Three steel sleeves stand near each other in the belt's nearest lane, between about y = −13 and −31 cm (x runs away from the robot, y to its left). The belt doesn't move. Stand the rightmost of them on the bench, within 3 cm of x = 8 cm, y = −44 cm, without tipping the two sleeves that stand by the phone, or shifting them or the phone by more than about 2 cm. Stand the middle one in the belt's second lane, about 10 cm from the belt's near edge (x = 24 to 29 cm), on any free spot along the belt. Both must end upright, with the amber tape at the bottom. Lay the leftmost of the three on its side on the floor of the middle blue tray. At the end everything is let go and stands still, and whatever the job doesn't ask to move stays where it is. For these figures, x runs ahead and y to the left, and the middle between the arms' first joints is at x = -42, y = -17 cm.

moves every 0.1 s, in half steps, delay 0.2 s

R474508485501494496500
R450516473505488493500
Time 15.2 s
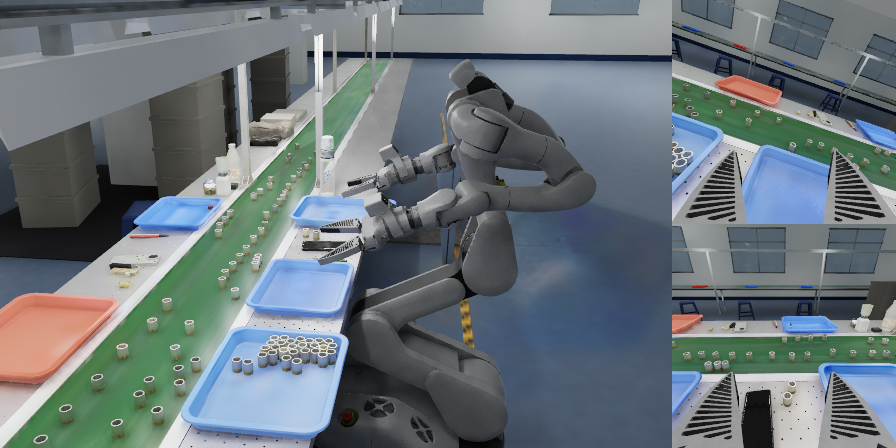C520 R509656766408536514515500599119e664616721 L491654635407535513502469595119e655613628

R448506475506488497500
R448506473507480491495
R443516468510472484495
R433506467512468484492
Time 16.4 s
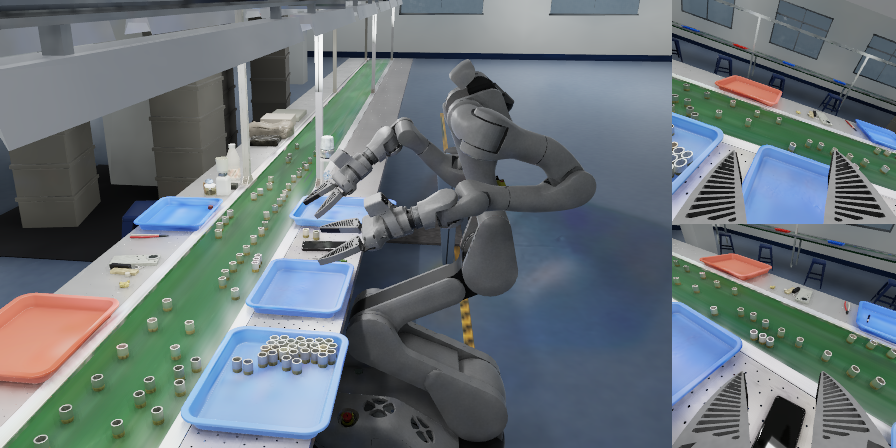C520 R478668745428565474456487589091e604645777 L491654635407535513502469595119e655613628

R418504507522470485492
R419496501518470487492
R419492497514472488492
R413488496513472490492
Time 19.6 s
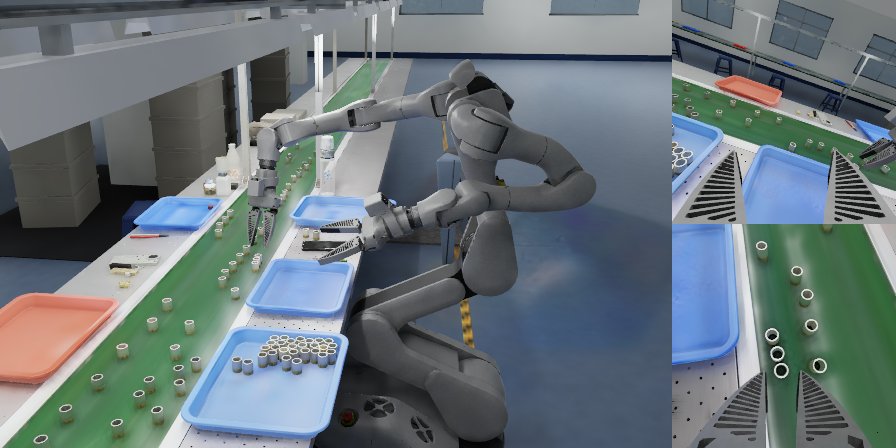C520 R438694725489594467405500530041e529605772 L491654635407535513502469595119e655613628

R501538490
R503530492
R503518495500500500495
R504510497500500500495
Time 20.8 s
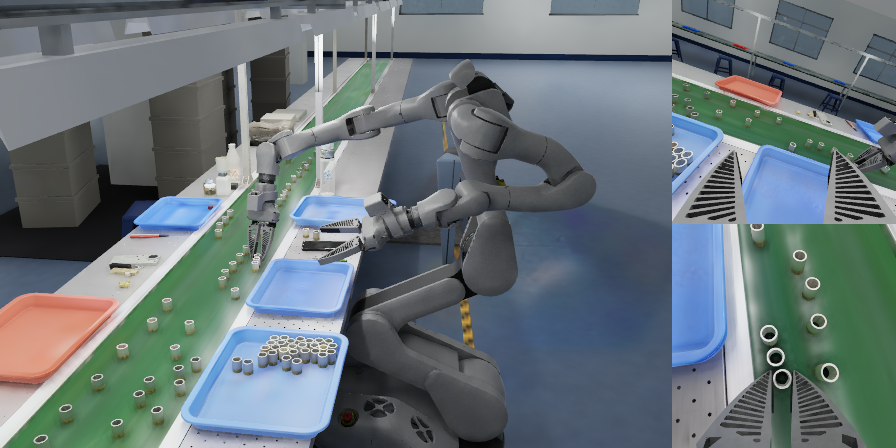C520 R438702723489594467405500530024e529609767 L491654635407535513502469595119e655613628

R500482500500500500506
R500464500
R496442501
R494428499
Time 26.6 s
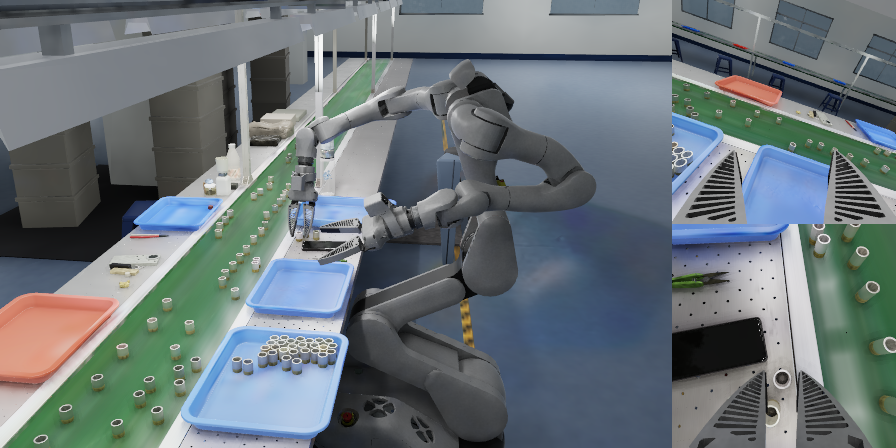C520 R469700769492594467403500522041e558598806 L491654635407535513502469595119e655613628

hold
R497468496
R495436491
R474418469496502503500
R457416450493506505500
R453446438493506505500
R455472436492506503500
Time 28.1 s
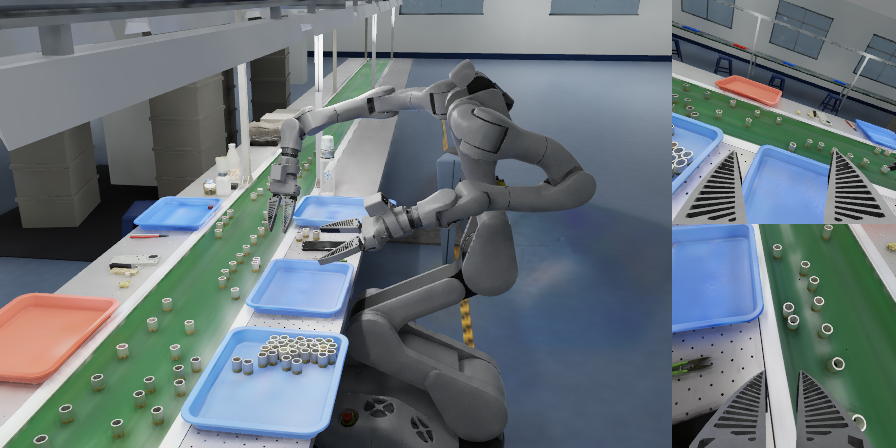C520 R451685739484589456405499533041e545598797 L491654635407535513502469595119e655613628

R464512442492506501500
R471512450494506501500
R477506463496504503500
R484510470496502501500e491522477
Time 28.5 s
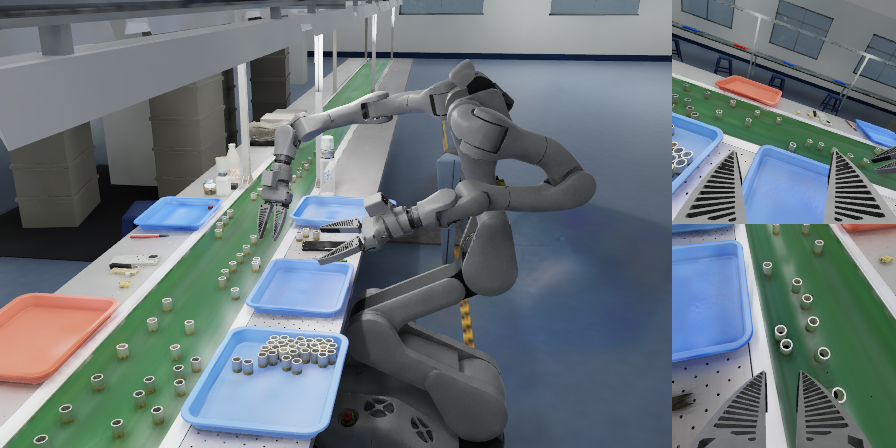C520 R444687728481586453407500536041e540602791 L491654635407535513502469595119e655613628

R485512476e491522477
R491518481498502500500
R490512485
R490506489
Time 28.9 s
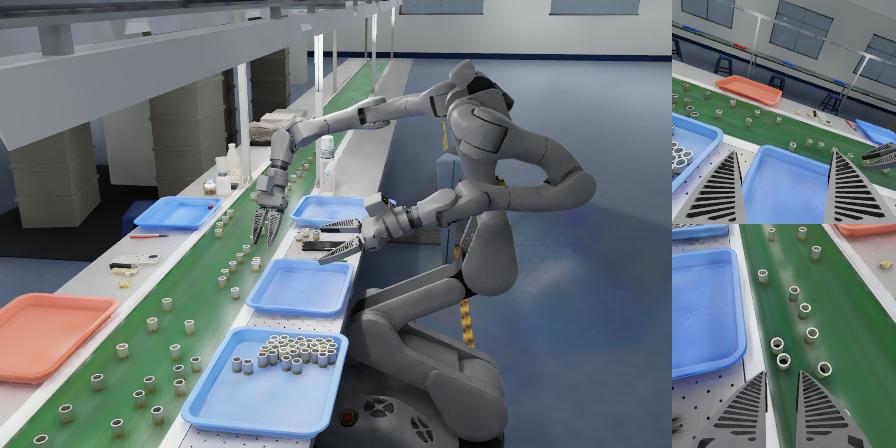C520 R442690723481585451407500537041e538605787 L491654635407535513502469595119e655613628

R490504489
R488502489
R489502491498502500500
R491502491
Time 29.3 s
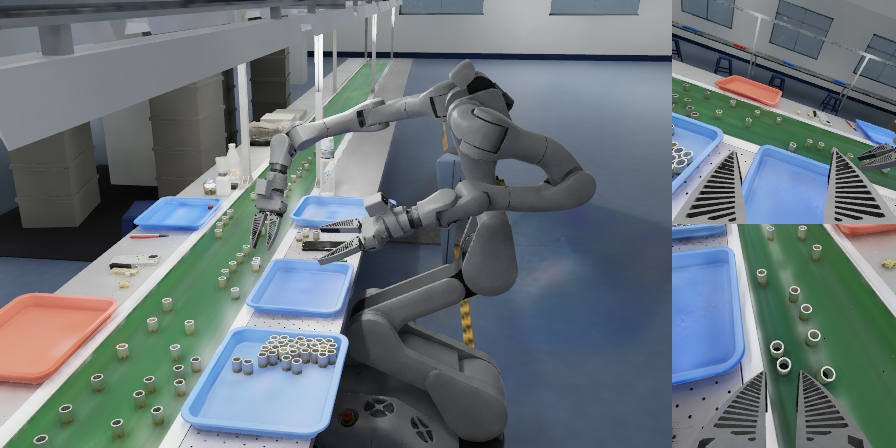C520 R441692721480585451407500538041e537606785 L491654635407535513502469595119e655613628

R491502491
R493498493
R494496497
R494496499
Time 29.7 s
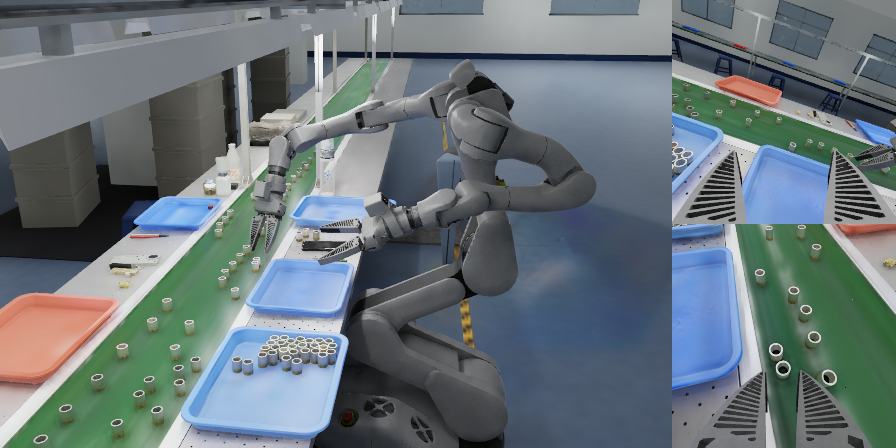C520 R440693720480585451408501538041e536607784 L491654635407535513502469595119e655613628

R494494499
R496494499
R496494499
R496496501
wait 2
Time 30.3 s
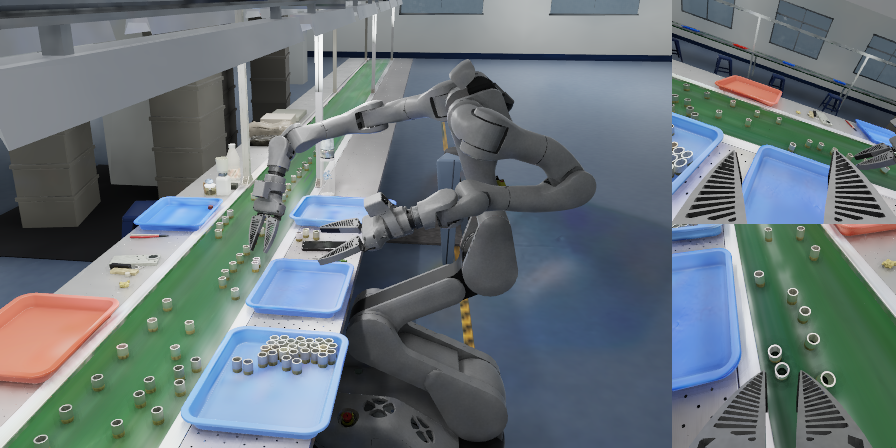C520 R439693719480585451408500539041e536608782 L491654635407535513502469595119e655613628

R497518490
R494536483
R493542481
R496540482
R498534488
R501528492
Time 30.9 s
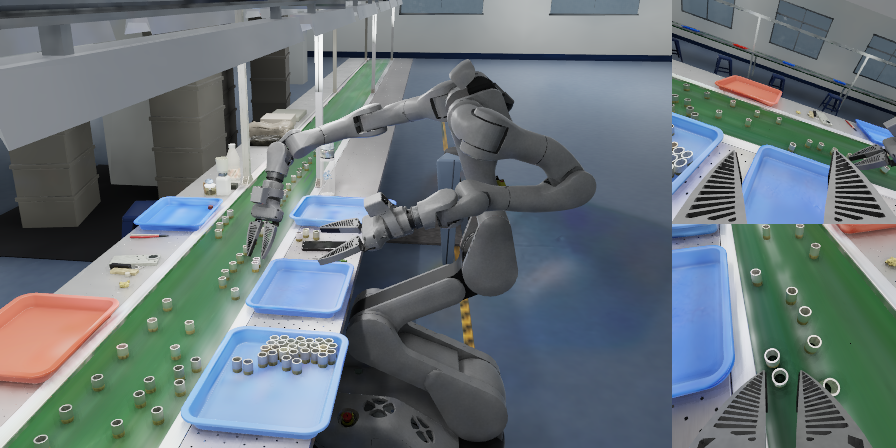C520 R437699716479584450408500539041e535610779 L491654635407535513502469595119e655613628

R502516498502500500495
R504510499502500500495
R504508501502500500492
R505506503500500500492
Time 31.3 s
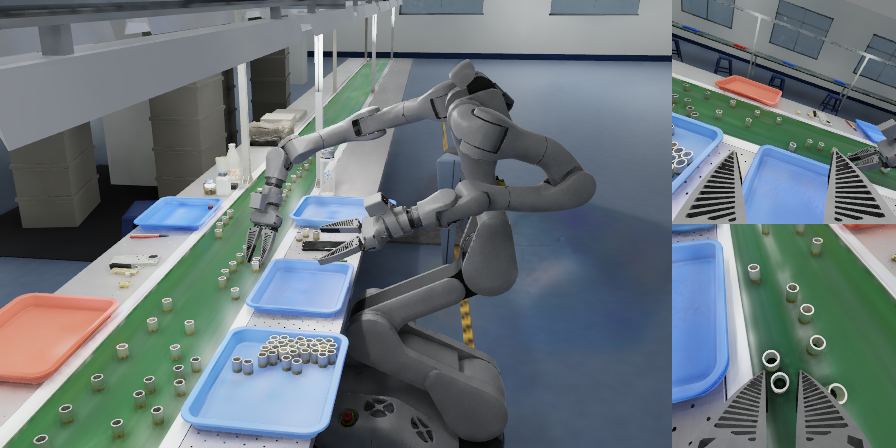C520 R437701714479584451408500539036e535611777 L491654635407535513502469595119e655613628

R505506503500500500492
R502504502500500500492
R502502500500498500492
R502502500500498500492
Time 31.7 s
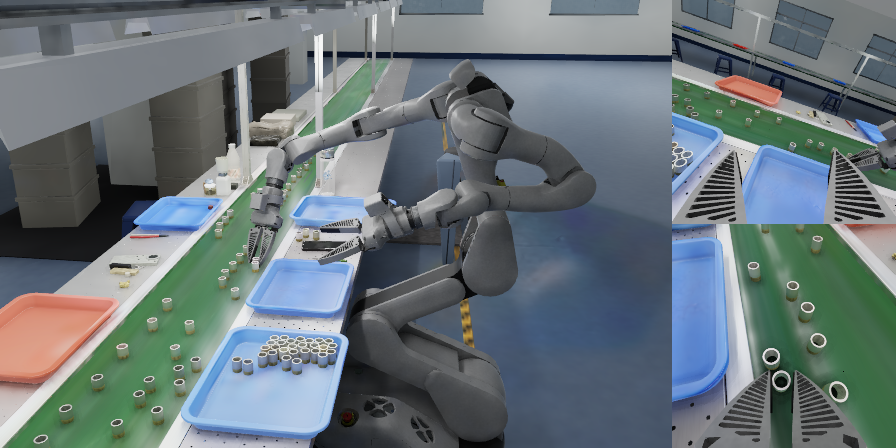C520 R437702715479584451408500539024e535612777 L491654635407535513502469595119e655613628

R500502502502500500495
R500502502502500500495
R500484502500500500506
R500466502
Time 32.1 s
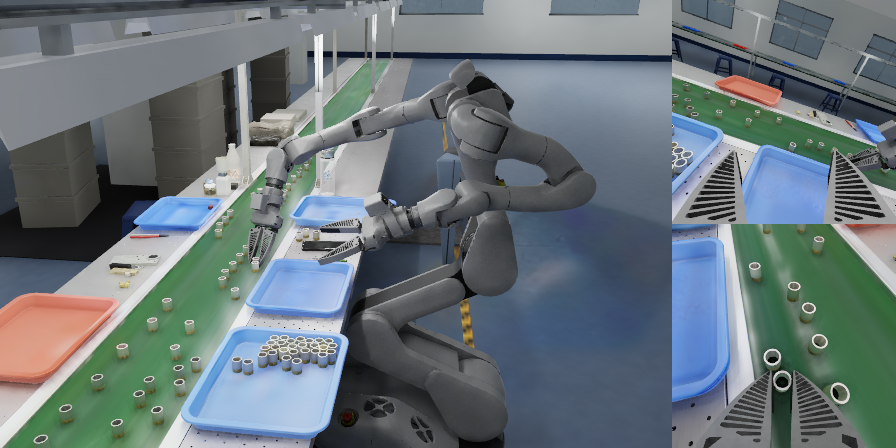C520 R437702715479584451408500539024e535611778 L491654635407535513502469595119e655613628

R498442502
R494428501
R492448501
R494476499
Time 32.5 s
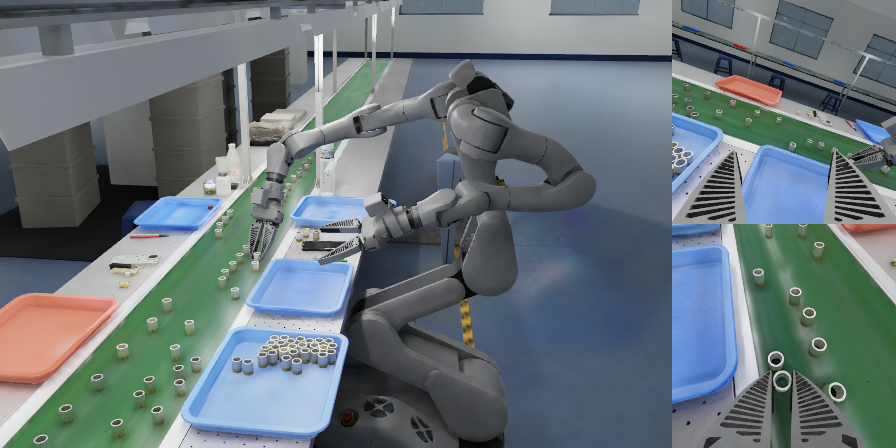C520 R438694715480585451408501538024e535609780 L491654635407535513502469595119e655613628

R498490498
R496490499
R496492499
R496492499
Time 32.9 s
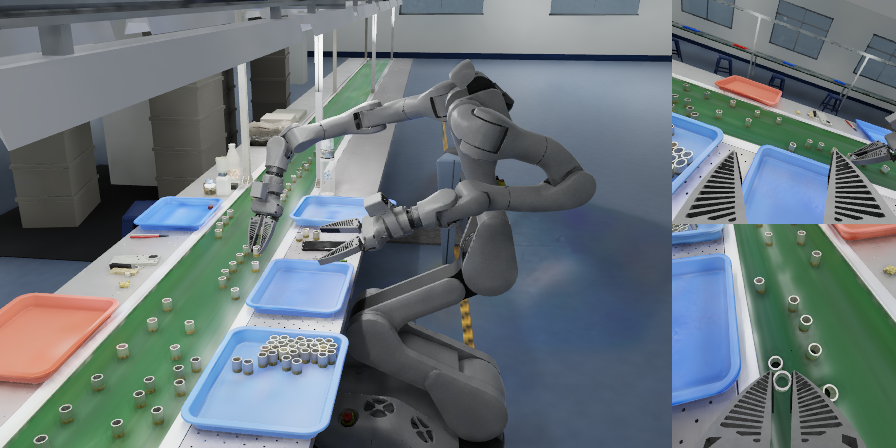C520 R438692715480585451408500538024e534607781 L491654635407535513502469595119e655613628

R498494498
R498496500
hold
hold
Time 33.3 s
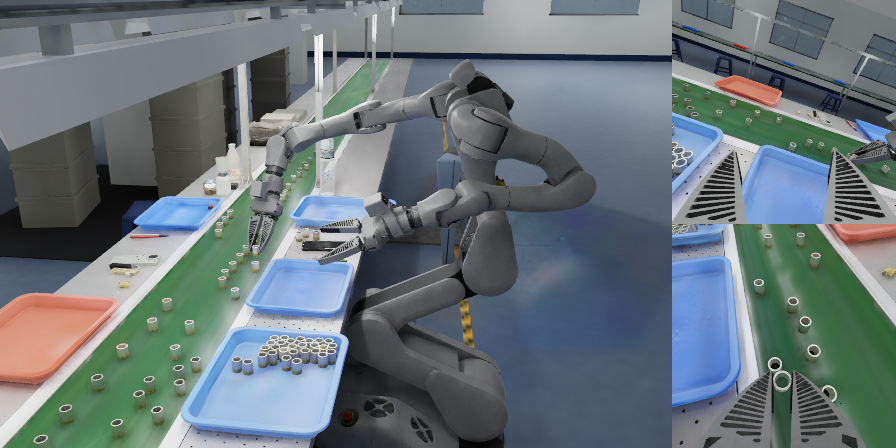C520 R438691715480585451408500539024e534607781 L491654635407535513502469595119e655613628

hold
R492490527500504500500
R485482555500508500500
R485486551500508500500
R485490553500508500500
R483492563500512500500
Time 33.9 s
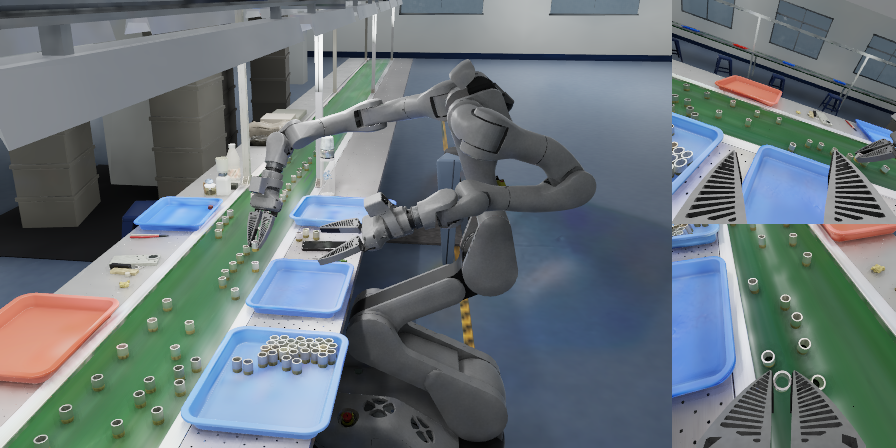C520 R436689722478585451409500542024e535606783 L491654635407535513502469595119e655613628

R480492573502514500500
R482498575502514500500
R480500575500514500500
R482502573500514500500
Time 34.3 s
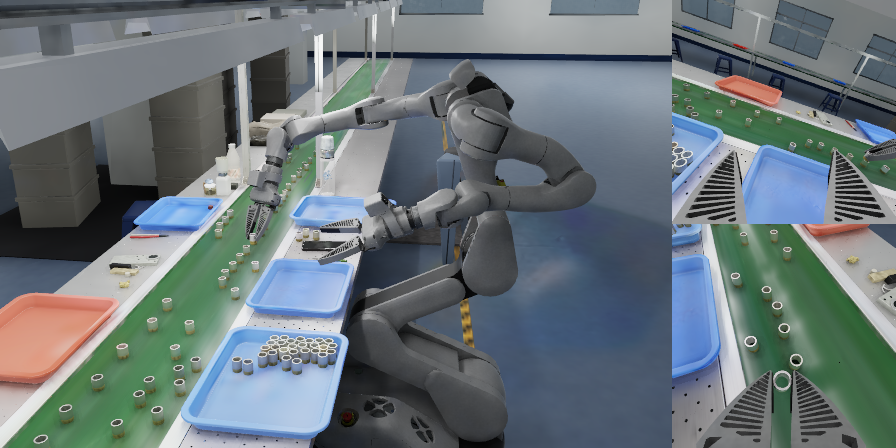C520 R432687735474585454413500549024e537604786 L491654635407535513502469595119e655613628

R484514571500514500500
R485522567500514500500e508520497
R488528560500512500500e505522493
R503530534500506498500
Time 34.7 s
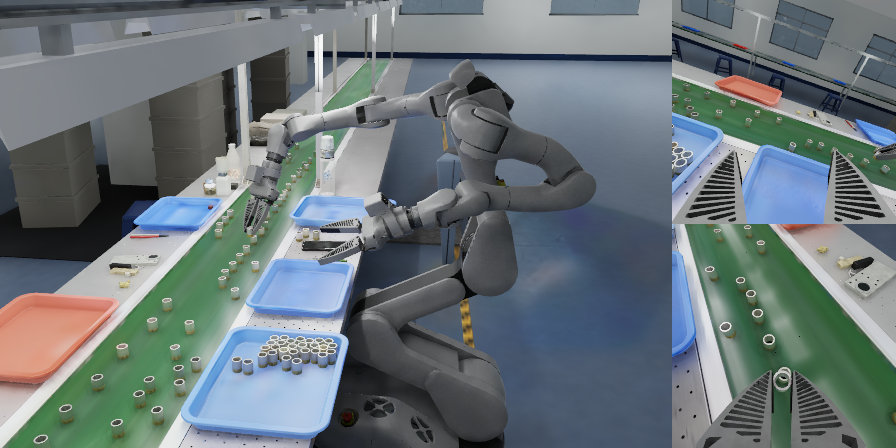C520 R427687749468584456418499558024e538605787 L491654635407535513502469595119e655613628

R506534511
R504540501502502498500
R504544499
R504538499
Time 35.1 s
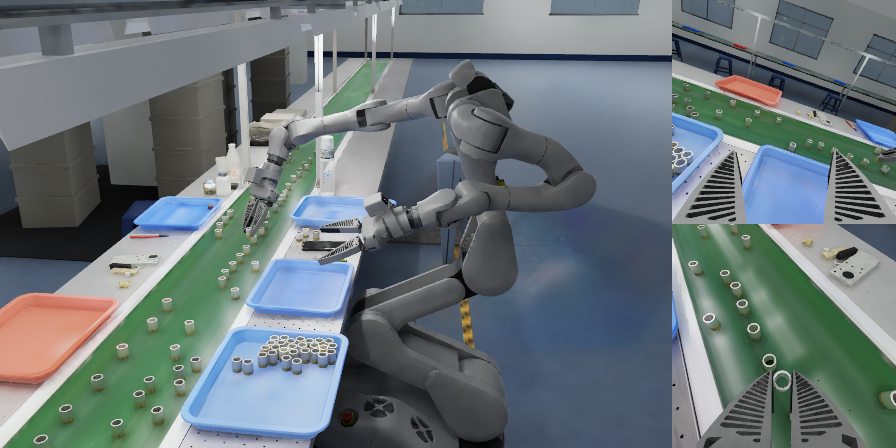C520 R427692754467584457421500561024e538607786 L491654635407535513502469595119e655613628

R506534501
R506530501
R506526501
R506524503
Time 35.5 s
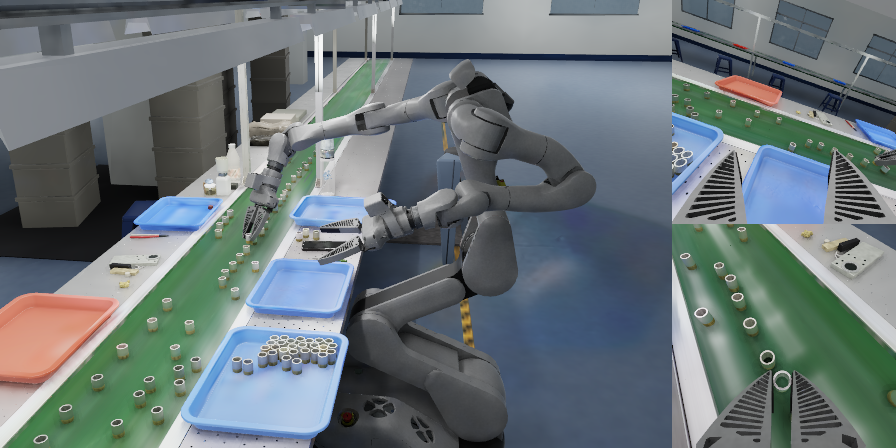C520 R427697753467584457421500561024e538609783 L491654635407535513502469595119e655613628

R506526503
R506526503
R506524501
R506520501
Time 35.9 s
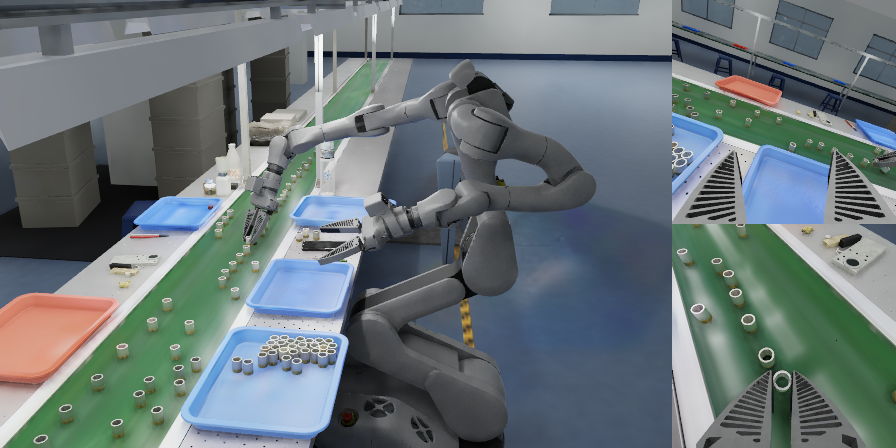C520 R427699753467584457421500561024e537610782 L491654635407535513502469595119e655613628

R506516501502500500519
R506512503502500500519
R508510503500500498513
R506510501
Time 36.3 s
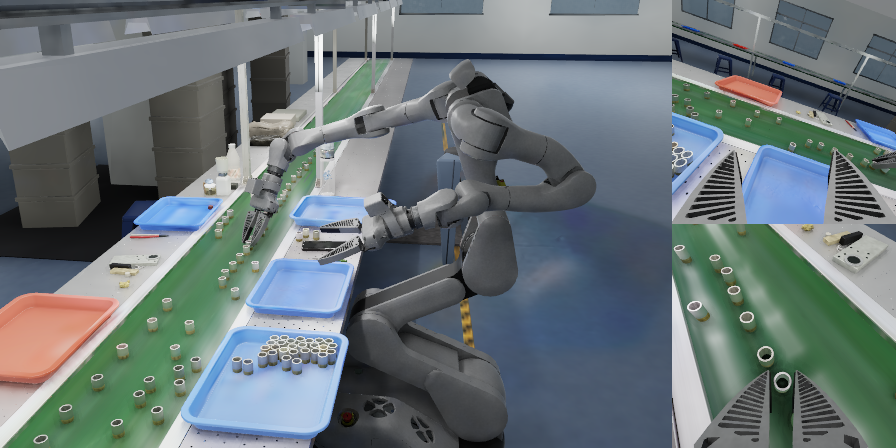C520 R427700753467584457421500561040e537611782 L491654635407535513502469595119e655613628

R506510501
R504506497
R504504499
R502504500
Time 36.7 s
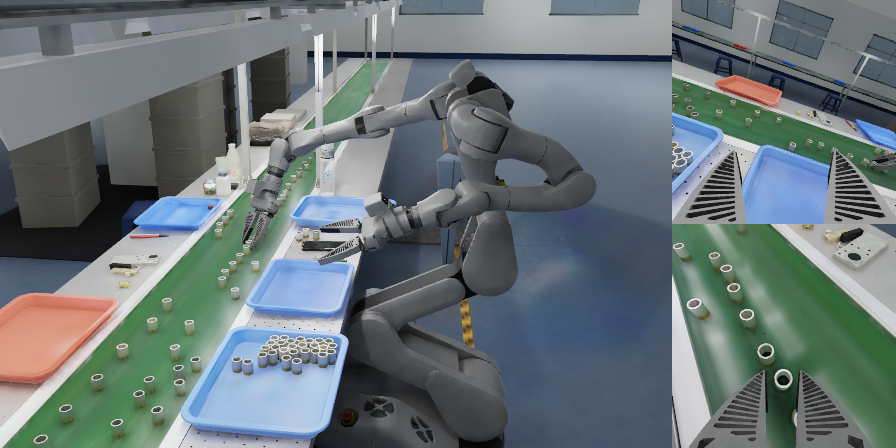C520 R427701754467584457421500561041e537611782 L491654635407535513502469595119e655613628

hold
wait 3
R501464496
R503426492
R507408467493492507500
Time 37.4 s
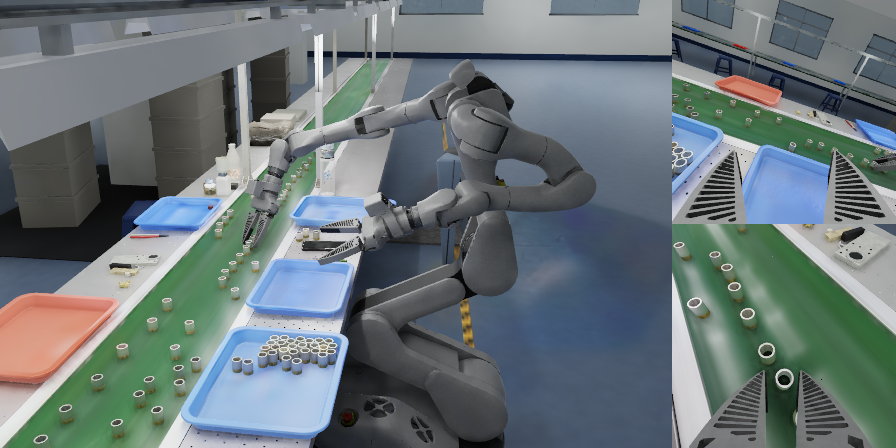C520 R428701753468585457421501561041e538610784 L491654635407535513502469595119e655613628

R512414444484482512500
R522454438481480511500
R525486436483482510500
R529500433483482508500
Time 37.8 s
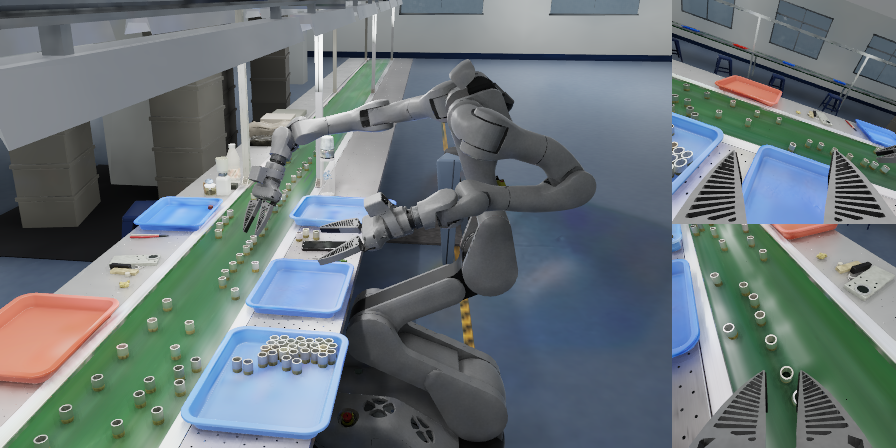C520 R431686743469579447415501553041e542608789 L491654635407535513502469595119e655613628

R527504432483482508500
R523508434483482508500
R520508443485484508500e510538482
R514504458489490506500e508530485
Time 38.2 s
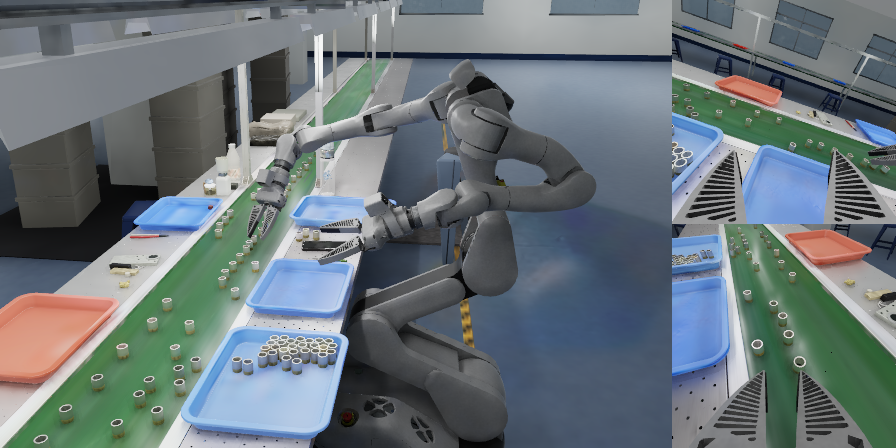C520 R437687730472570435409501541041e545613790 L491654635407535513502469595119e655613628

R513516466492494503500
R506514471494494503500
R500510474494494503500
R501506478494496503500
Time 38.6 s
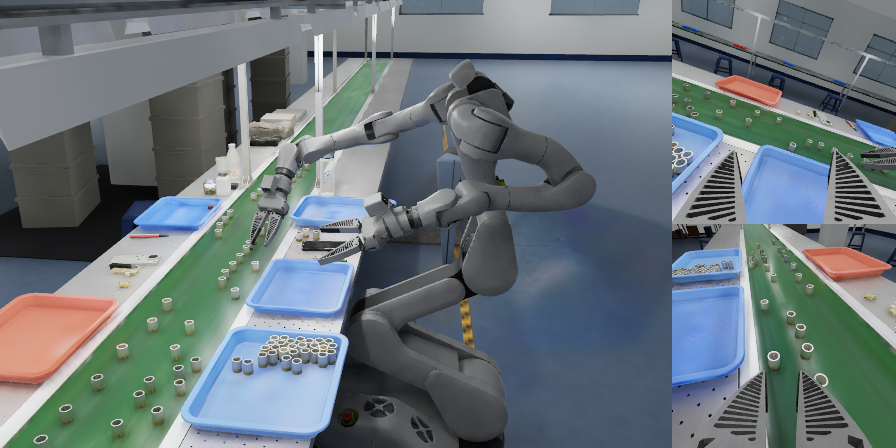C520 R439689722474565429406501535041e546618787 L491654635407535513502469595119e655613628

R501506482
R500504486498498502500
R498500488
R499502490498498502500
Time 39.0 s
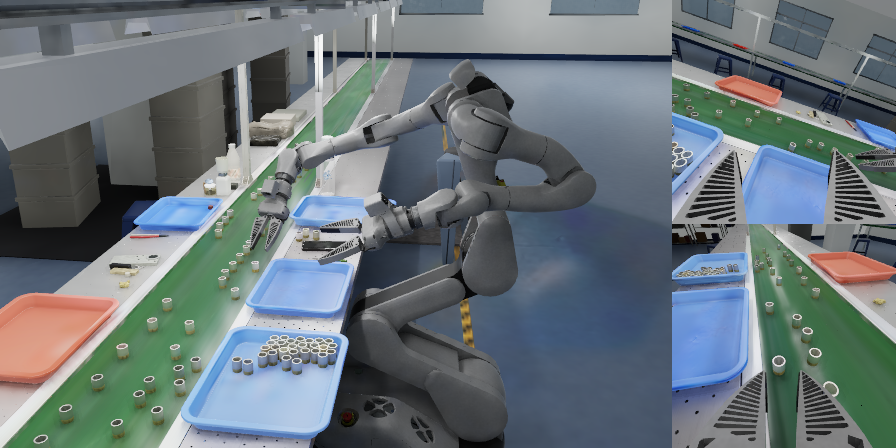C520 R440691718475563426405501532041e545619784 L491654635407535513502469595119e655613628

R499504490496498503500
R499504490
R499502492
R497498496
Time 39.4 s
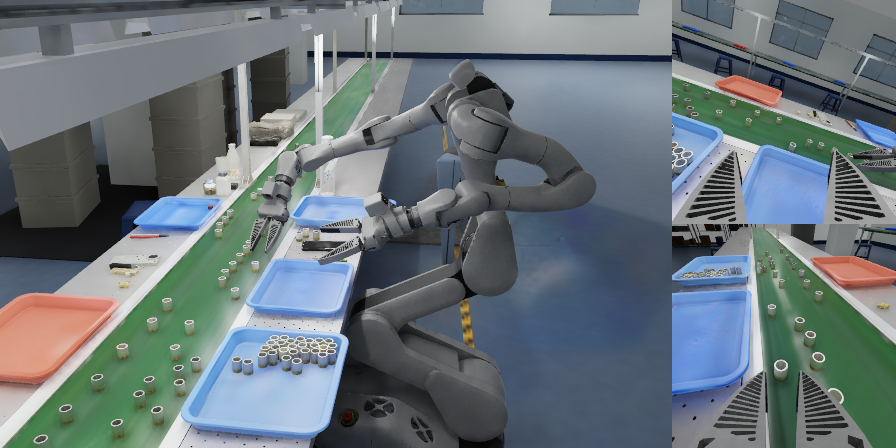C520 R440692716476562425405500531041e545620783 L491654635407535513502469595119e655613628

R498498498
R498496498
R496496501
R496496501
R496496503
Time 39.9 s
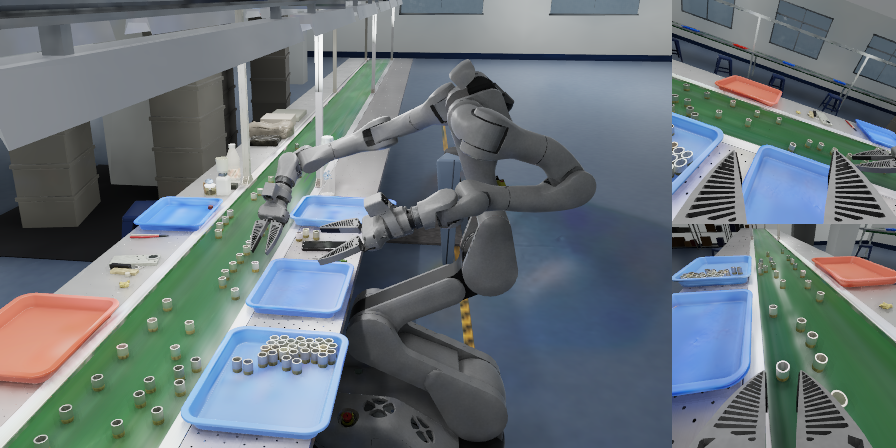C520 R441692715476561425405500531041e545621782 L491654635407535513502469595119e655613628

R496496501
R496496501
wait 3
R494518483
R487536463
R490542457
R496542460
R498532470
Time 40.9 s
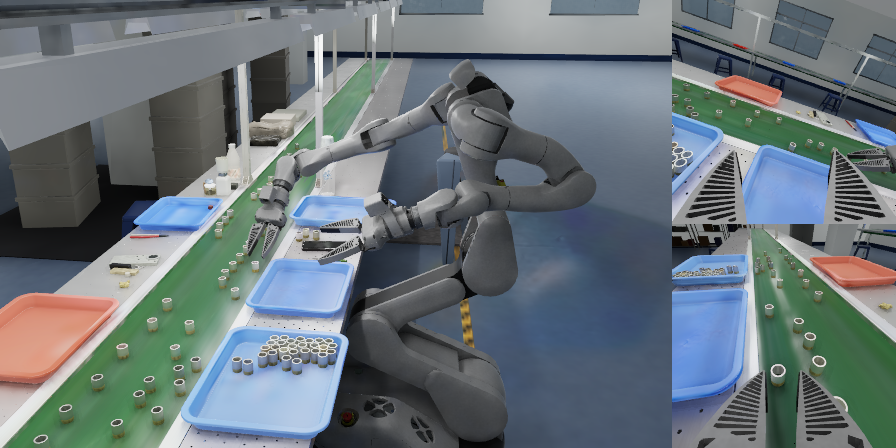C520 R437696711475561425405500532041e543622778 L491654635407535513502469595119e655613628

R501526476e487508461
R502518486500498500495e490506475
R505508491500498498495
R506504497500498498492
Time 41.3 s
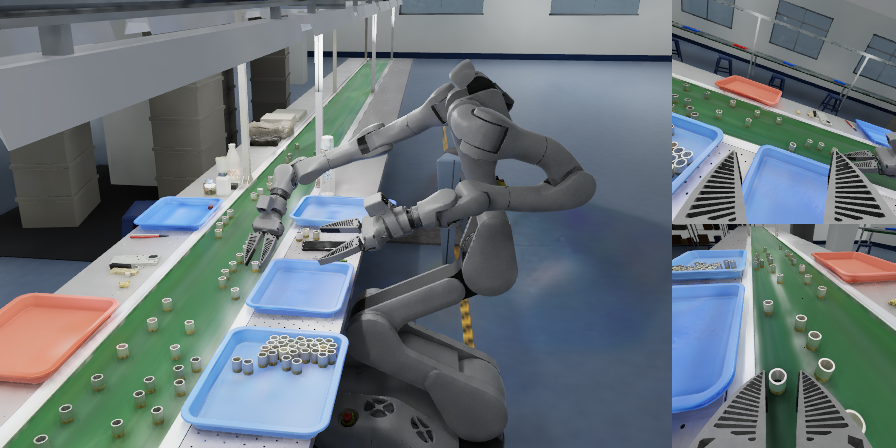C520 R436701707475561425405499531040e541624772 L491654635407535513502469595119e655613628

R502498498500498500492
R502500498500498500492
R502500498500500500492
R502500500500500500492
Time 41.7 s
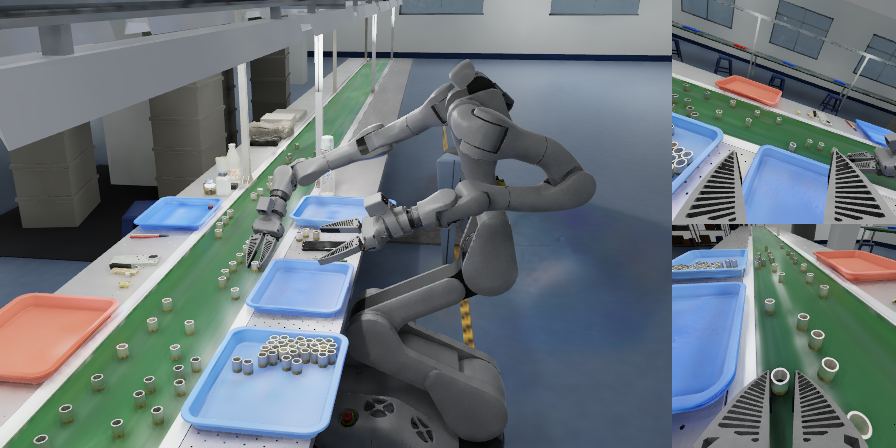C520 R437701706476562425405500531027e540624770 L491654635407535513502469595119e655613628

R502502500500500500492
R502502500500500500495
R502502500500500500495
R502484500500500500506
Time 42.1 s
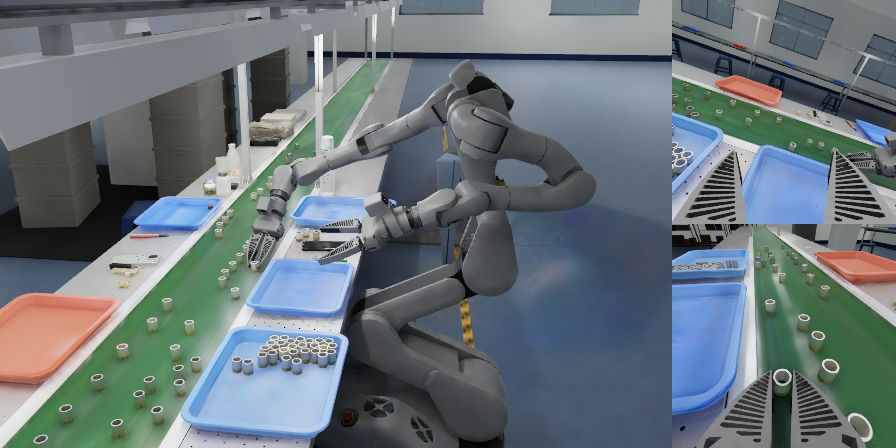C520 R437701706476562425405500531023e540624771 L491654635407535513502469595119e655613628

R500464500
R498446502
R492430503
R493452505
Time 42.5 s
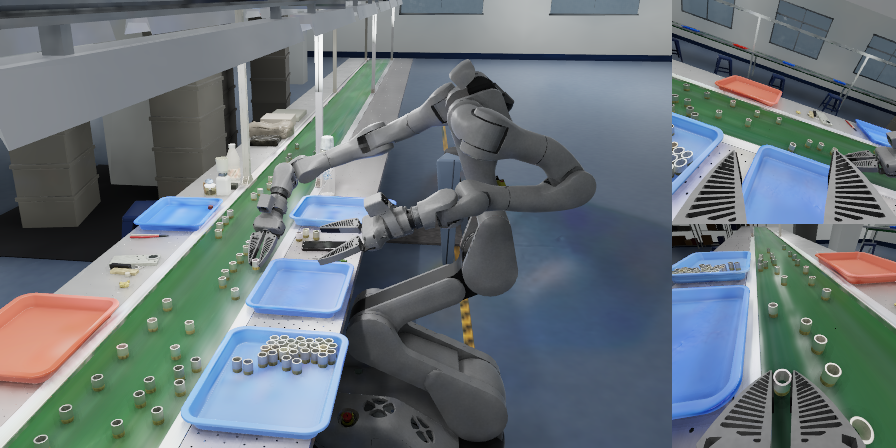C520 R438696706477562425405500530023e541623774 L491654635407535513502469595119e655613628

R493480505
R494492503
R494492501
R494492501
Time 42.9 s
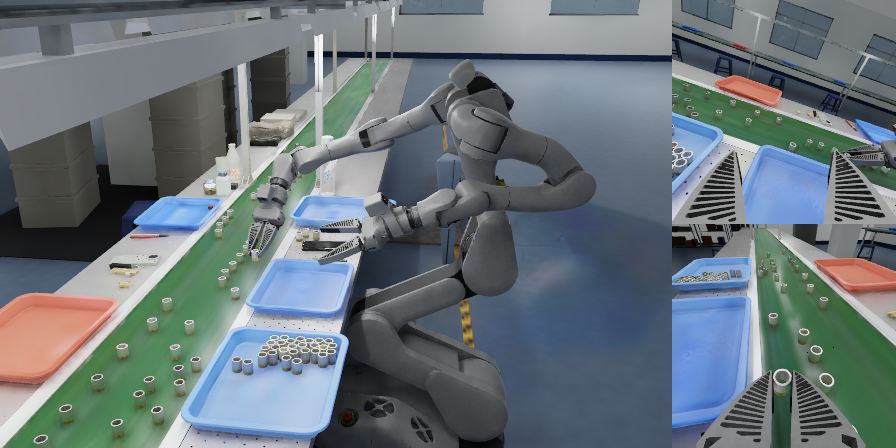C520 R438691706476562425405500530023e542621778 L491654635407535513502469595119e655613628

R494492501
R496494501
R498496500
hold
hold
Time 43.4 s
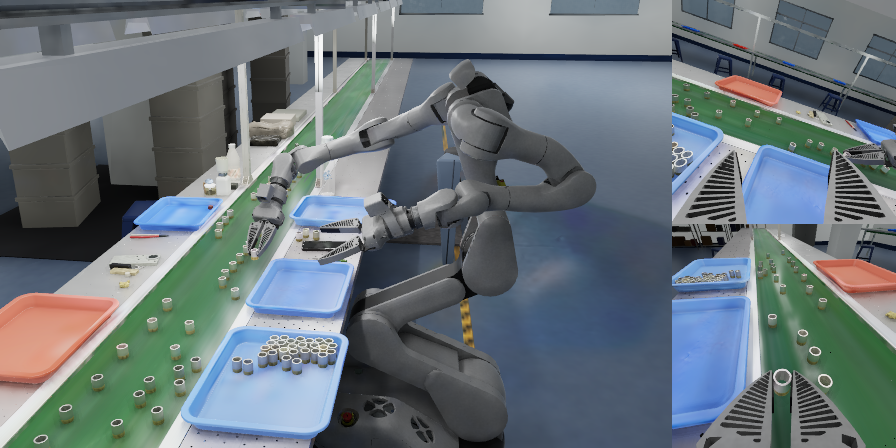C520 R437690706476562425405500531023e542620779 L491654635407535513502469595119e655613628

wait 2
R517494490509492505500
R533488479517484508500
R536492481524478511500
R527496488526478515500
R525496488528478514500
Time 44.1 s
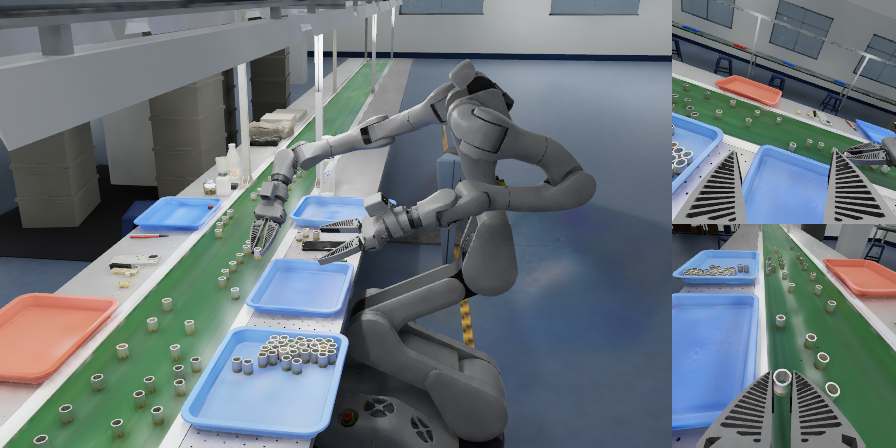C520 R442688703479568429403492521023e542618782 L491654635407535513502469595119e655613628

R524496486528476514500
R522496487528476514500
R524496486528476514500
R526496484526476513500
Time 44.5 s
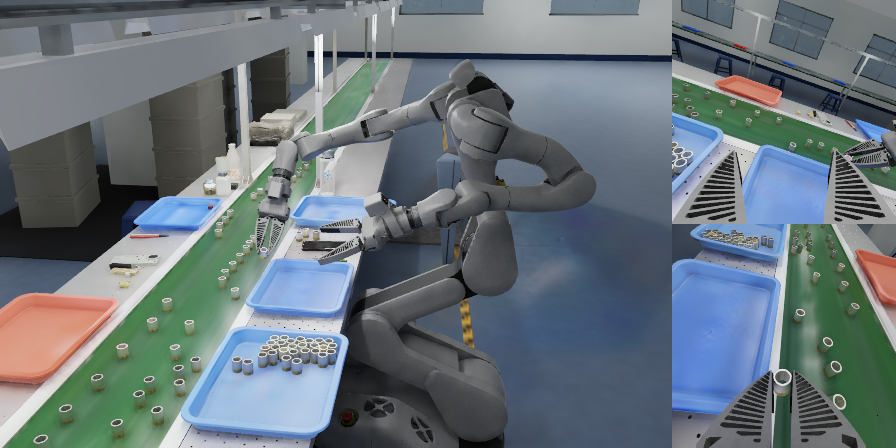C520 R447688700482580443402478500023e540613784 L491654635407535513502469595119e655613628

R526496484526476513500
R524498485528476514500
R524498483528476514500
R524498483526476515500
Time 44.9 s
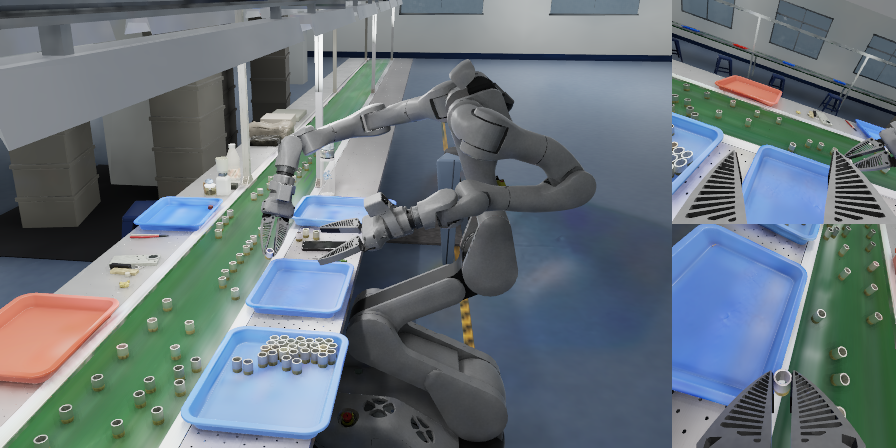C520 R451688698483587454406472482023e538609784 L491654635407535513502469595119e655613628

R526498482526476515500
R526500484528476514500
R524498483528476512500
R524498483528476512500
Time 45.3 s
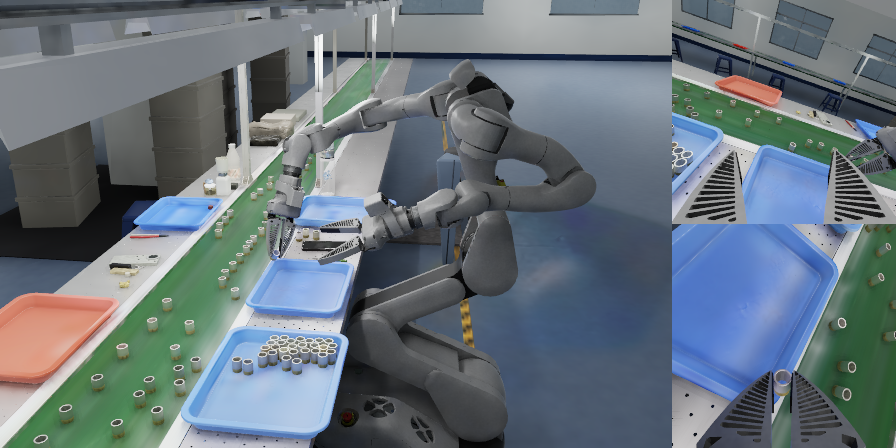C520 R456688696480593469414468461023e534604782 L491654635407535513502469595119e655613628

R522498483526474515500
R524498481526474515500
R524500483528476514500
R524500483528476514500
